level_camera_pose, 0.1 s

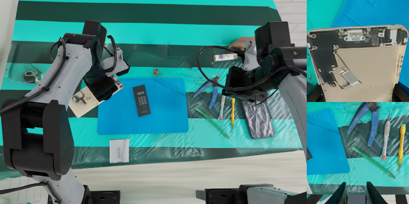R 201 643 237, -27 95 13, 94 29 -17, 21. L -164 751 290, -1 100 -2, 61 -1 -79, 71. Camera 814, 0 95 31, 100 0 0
R550661309473595513594529483021 L459688323499600498561499421071

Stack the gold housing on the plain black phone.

R550661309473595513594529483022 L450685324500600499565500424029
